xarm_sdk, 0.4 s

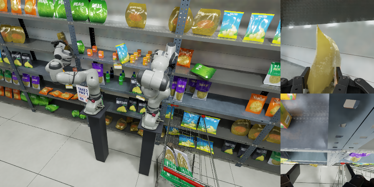R 356 -361 795, 49 -1 -87, 1 -100 2, 88. L 447 984 885, 83 52 21, 50 -86 14, 55. Camera -1075 -414 1415, 81 18 -56, 26 -96 6
right.set_servo_cartesian([356.2, -360.5, 795.2, 178.9, -29.5, 1.4])
right.set_gripper_position(850)
left.set_servo_cartesian([446.6, 983.8, 885.1, 34.7, -75.4, 176.4])
left.set_gripper_position(530)

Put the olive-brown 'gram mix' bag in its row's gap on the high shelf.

left.set_servo_cartesian([446.3, 983.9, 914.2, 34.6, -75.5, 176.6])
left.set_gripper_position(528)
